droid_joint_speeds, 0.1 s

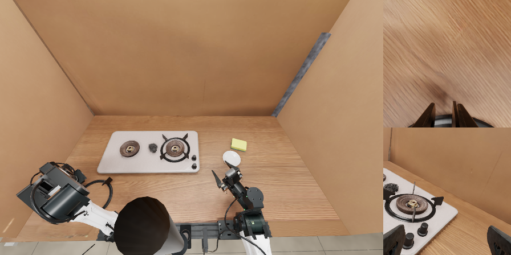R joints 3 2 1 1 -29 -15, 219 -160 209, 86 52 1, 50 -83 27, 72. L joints 58 104 57 -19 4 8, 221 578 45, 28 31 -91, 75 -66 1, 21. Camera -67 -14 834, 65 -2 -76, -2 -100 1

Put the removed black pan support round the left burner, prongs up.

[0.00, 0.00, 0.00, 0.00, 0.00, 0.00, 0.21, 0.01, 0.00, -0.01, 0.01, 0.01, 0.01, 0.78]
